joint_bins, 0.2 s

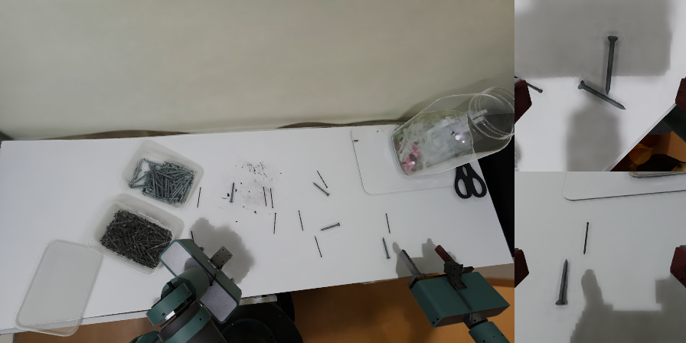R joints 70 -84 70 132 -18 -60 -156, 329 -405 74, 80 4 -60, 0 -100 -6, 86. L joints -103 -117 145 -103 4 123 -8, 354 71 60, 8 -15 -99, -76 -65 3, 86. Camera 382 38 697, 27 -12 -96, -11 -99 10

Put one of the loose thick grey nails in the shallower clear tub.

128 128 128 128 128 128 128 255 125 127 133 141 124 128 132 255
